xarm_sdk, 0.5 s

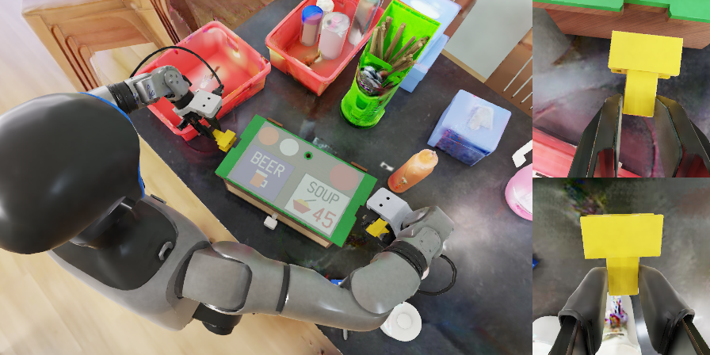R 227 -369 90, 4 16 -99, 93 -37 -2, 20. L 285 77 86, -6 -61 -79, -100 3 6, 21. Camera -4 -202 809, 31 15 -94, 43 -90 -1
right.set_servo_cartesian([227.2, -369.1, 89.8, -178.8, -9.7, 68.0])
right.set_gripper_position(209)
left.set_servo_cartesian([284.6, 76.9, 86.3, 175.6, -37.7, -88.9])
left.set_gripper_position(213)

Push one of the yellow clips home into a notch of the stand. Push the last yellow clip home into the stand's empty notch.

right.set_servo_cartesian([233.8, -354.4, 91.3, -177.9, -10.1, 73.9])
right.set_gripper_position(39)
left.set_servo_cartesian([290.1, 74.8, 94.7, 177.5, -38.6, -90.1])
left.set_gripper_position(48)
